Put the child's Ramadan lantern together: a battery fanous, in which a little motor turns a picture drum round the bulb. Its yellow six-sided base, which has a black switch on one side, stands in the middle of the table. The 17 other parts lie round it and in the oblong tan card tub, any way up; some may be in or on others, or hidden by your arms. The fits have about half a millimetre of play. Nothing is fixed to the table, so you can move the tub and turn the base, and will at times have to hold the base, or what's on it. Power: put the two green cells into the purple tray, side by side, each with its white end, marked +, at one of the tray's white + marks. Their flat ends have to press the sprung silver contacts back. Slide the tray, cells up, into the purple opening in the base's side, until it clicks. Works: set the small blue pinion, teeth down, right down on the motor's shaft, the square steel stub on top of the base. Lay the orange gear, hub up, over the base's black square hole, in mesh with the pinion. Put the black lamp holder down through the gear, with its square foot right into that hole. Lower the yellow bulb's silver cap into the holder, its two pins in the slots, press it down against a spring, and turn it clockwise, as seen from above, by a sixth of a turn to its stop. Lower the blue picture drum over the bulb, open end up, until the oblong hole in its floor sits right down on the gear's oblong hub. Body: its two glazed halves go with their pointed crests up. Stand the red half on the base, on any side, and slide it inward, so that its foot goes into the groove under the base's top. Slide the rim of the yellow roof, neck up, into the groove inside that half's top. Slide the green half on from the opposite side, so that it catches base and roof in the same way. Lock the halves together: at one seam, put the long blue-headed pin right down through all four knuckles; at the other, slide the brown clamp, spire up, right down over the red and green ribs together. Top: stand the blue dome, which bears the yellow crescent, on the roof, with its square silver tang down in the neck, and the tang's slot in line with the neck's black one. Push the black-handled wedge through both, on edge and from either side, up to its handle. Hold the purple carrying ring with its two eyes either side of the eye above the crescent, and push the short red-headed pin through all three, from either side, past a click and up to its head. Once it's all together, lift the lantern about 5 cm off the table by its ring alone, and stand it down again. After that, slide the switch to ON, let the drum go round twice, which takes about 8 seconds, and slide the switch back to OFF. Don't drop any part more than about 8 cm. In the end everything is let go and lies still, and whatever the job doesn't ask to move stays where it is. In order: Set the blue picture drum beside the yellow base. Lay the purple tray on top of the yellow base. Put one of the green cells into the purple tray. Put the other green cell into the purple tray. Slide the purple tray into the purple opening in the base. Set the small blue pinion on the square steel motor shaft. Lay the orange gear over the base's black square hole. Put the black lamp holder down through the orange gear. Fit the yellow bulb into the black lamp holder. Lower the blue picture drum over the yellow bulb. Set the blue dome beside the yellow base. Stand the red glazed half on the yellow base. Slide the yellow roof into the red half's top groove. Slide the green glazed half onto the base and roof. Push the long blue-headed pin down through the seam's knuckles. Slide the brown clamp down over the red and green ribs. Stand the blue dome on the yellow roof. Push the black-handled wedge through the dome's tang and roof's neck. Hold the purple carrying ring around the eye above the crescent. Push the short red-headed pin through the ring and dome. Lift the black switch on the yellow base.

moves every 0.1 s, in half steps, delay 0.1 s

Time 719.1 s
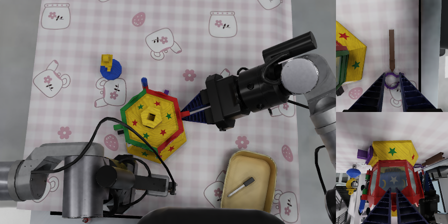C577 R506715297425564486518500402011e588674249 L480731258526597497489500401029e400662253

L507526497
L507528497
L505524495
L505516495
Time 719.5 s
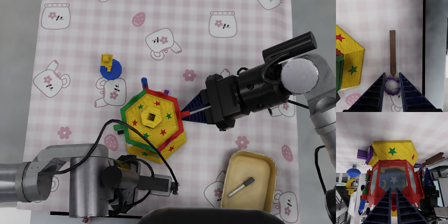C577 R506715297425564486518500402011e588674249 L481736258525597497489500401029e402665252

L505514497
L504514499
L503512496
L503510496
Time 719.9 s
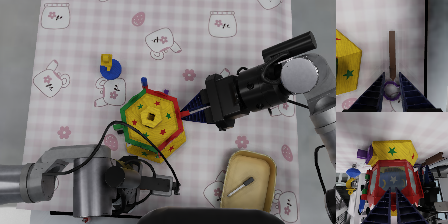C577 R506715297425564486518500402011e588674249 L482739258525597497489500401029e403666252

L503510496
L502506498
L502506498
L502508498
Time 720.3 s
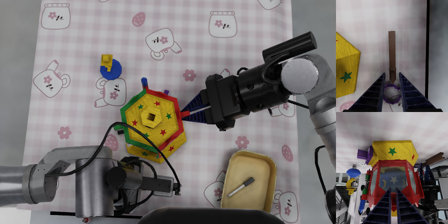C577 R506715297425564486518500402011e588674249 L482740258525597497489500401029e403667251

L502506498
L500502498
L500500498500500498470
L500500498500500498470
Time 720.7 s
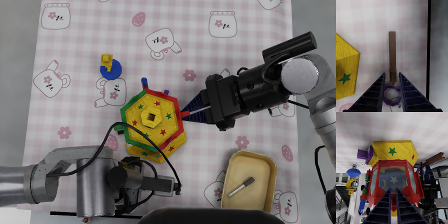C577 R506715297425564486518500402011e588674249 L483741258526597497489500401022e403668251

L500500498500500500484
L500498498500500500488
L500500498500500500488
L500500498500500500488
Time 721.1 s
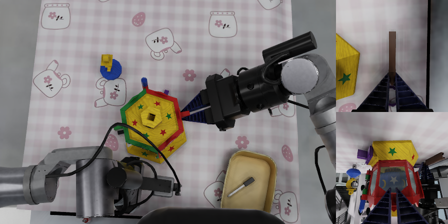C577 R506715297425564486518500402011e588674249 L483741258526597497488500401012e403668251

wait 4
L500490498
L500482498
L504456503498496498490
L503436507494492497490
L506412511491486492490
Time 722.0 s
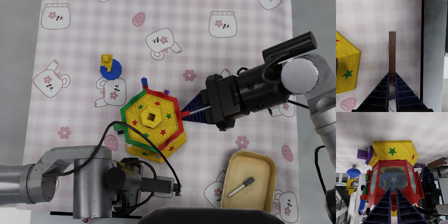C577 R506715297425564486518500402011e588674249 L483735257526596495491498400012e403666252

L506396511489478492490
L508386513487476492490
L510384514487476490490
L509386518489476490490
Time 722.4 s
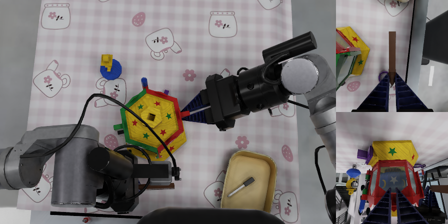C577 R506715297425564486518500402011e588674249 L484714257532594489506486401012e401658257

L508386515487476490490
L508396515485474490490e485440516
L507408517485472490490e484442510
L508440515483472491490
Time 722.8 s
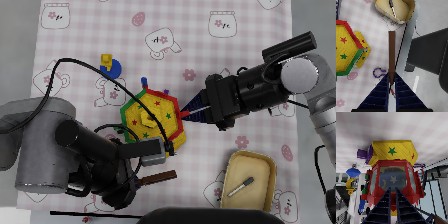C577 R506715297425564486518500402011e588674249 L485691259541590484523473406012e399648260

L508466511481472491490
L505484507479470491490
L505494507479468493490
L505498507477468492490
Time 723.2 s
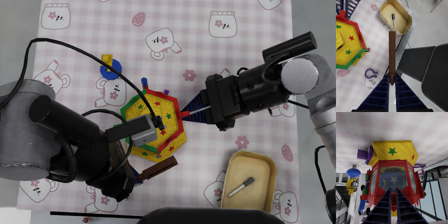C577 R506715297425564486518500402011e588674249 L487685260550585482540459418012e396646258

L505498507477470490490
L505498507477470492490
L505498507475470492490
L505498507475470492490
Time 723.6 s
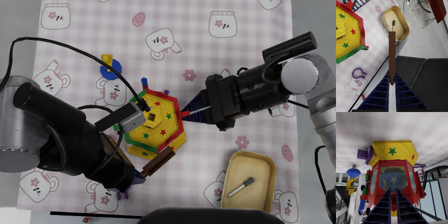C577 R506715297425564486518500402011e588674249 L488685261559578479553444437012e392647252

L503500507475470492490
L505498507475472492490
L505498507475470494490
L505498507475470494490
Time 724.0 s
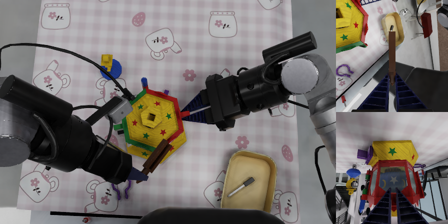C577 R506715297425564486518500402011e588674249 L489685262567571479561431461012e389649247

L503498507475472492490
L503498509475472492490
L503498509473472494490
L505498507473472494490
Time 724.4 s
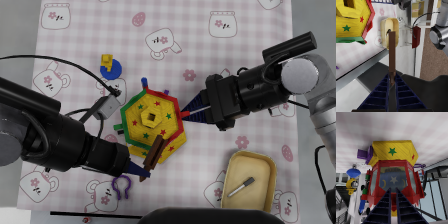C577 R506715297425564486518500402011e588674249 L490684263575563481562423488012e387651241

L505498507475472494490e495514471
L503498507475474494490e495516471
L505498507473474492490
L505498507473474492490
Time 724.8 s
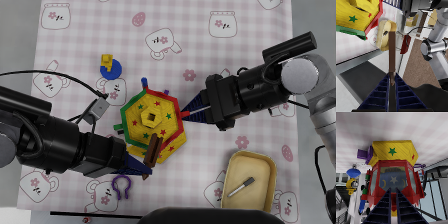C577 R506715297425564486518500402011e588674249 L491684264581556484558420516012e385653236

L505498507473474494490
L505498507471474493490
L503498507473474492490
L503498507473474492490
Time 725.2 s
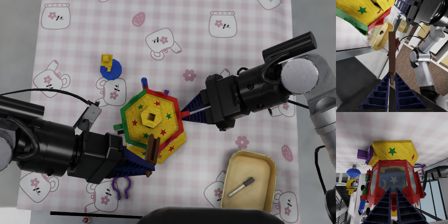C577 R506715297425564486518500402011e588674249 L492684265586550488550423540012e384654231

L503498505471476493490
L503498505471476491490
L503498505473476492490
L505498505471476491490
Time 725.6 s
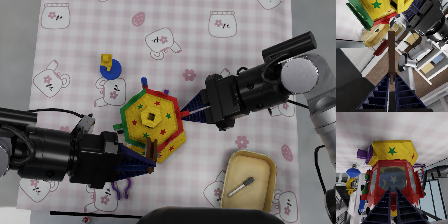C577 R506715297425564486518500402011e588674249 L493684266590543495536432564012e383654225

L505498507471476491490
L505500505471478491490
L506498503471478491490
L505498505471476489490
